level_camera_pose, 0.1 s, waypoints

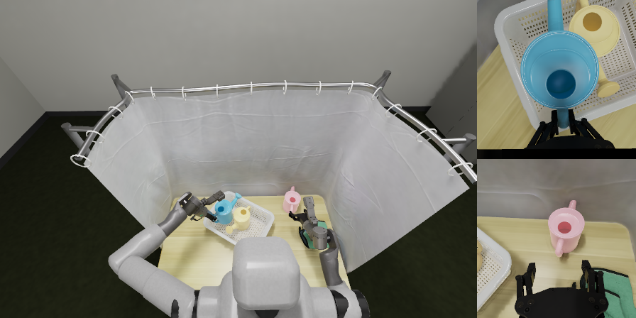R 292 1069 555, -11 60 79, 99 1 13, 72. L -159 1098 545, 29 93 25, 67 -1 -74, 15. Camera 1265, -2 75 66, 100 2 0
R573767389489560579599501513072 L460774386529593525567499426015

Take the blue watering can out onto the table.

L458759384532593521556500417000
